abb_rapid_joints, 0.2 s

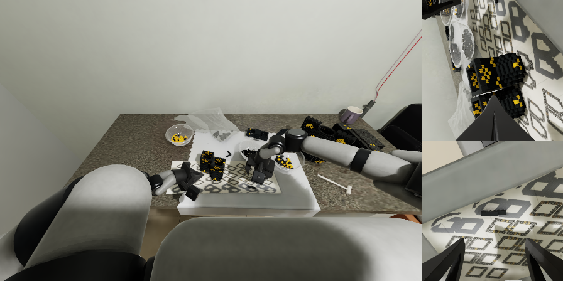R joints -31 49 -51 -104 -40 -29 -76, 411 -131 101, -13 6 -99, 39 92 1, 60. L joints 11 66 -19 -121 -53 -29 -11, 409 109 117, 41 -74 -53, -38 39 -84, 0. Torso joints 695. Base. Camera 66 61 671, 70 1 -71, 0 -100 -1
T_ROB_R: MoveAbsJ [-30.8,49.3,-50.6,-103.6,-40.5,-29.0,-75.6], vmax, fine, tool0;
T_ROB_R: g_MoveTo 60.4;
T_ROB_L: MoveAbsJ [11.0,65.6,-19.5,-120.9,-53.1,-28.6,-10.5], vmax, fine, tool0;
T_ROB_L: g_MoveTo 0.0;
Set_torso [695.2];
Set_base [0.0,0.0,0.0];

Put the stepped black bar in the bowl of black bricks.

T_ROB_R: MoveAbsJ [-29.6,48.2,-50.6,-102.0,-41.9,-29.4,-75.6], vmax, fine, tool0;
T_ROB_R: g_MoveTo 61.8;
